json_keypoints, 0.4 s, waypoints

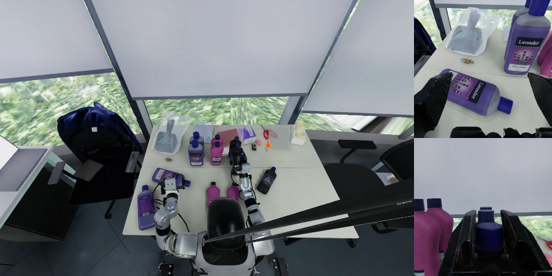R 451 -140 202, 90 5 43, 7 -100 -3, 28. L 307 226 200, 96 7 -27, 7 -100 0, 84. Camera -107 62 1010, 64 -1 -76, -3 -100 -1
{"right": {"points": [343.0, -146.5, 150.5, 449.4, -116.7, 203.0, 452.7, -164.2, 201.5]}, "left": {"points": [191.3, 217.6, 231.6, 310.3, 173.8, 199.9, 303.0, 277.5, 199.5]}}

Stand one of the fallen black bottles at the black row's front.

{"right": {"points": [346.2, -144.4, 157.1, 452.3, -124.3, 210.2, 454.4, -144.2, 209.9]}, "left": {"points": [191.5, 217.5, 231.7, 310.7, 174.1, 200.2, 303.1, 277.8, 199.9]}}
